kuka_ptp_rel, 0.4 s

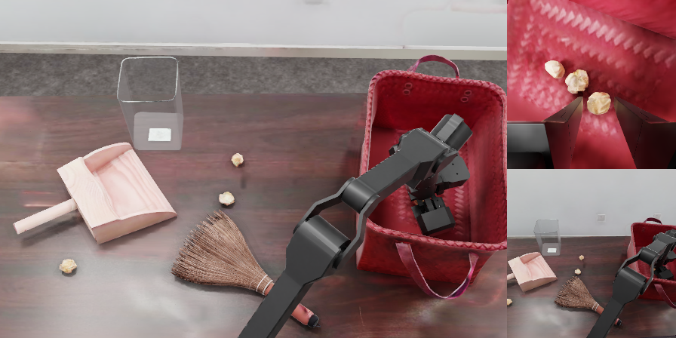R joints -63 139 120 -52 -1 32, 252 -488 28, 16 -29 -94, -98 5 -18, 37. Camera -287 37 1074, 55 -18 -81, -31 -95 0

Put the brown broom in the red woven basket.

PTP_REL {A1 -0.35, A2 -2.58, A3 5.20, A4 -7.02, A5 -1.25, A6 -2.80}
GRIP(55.3)
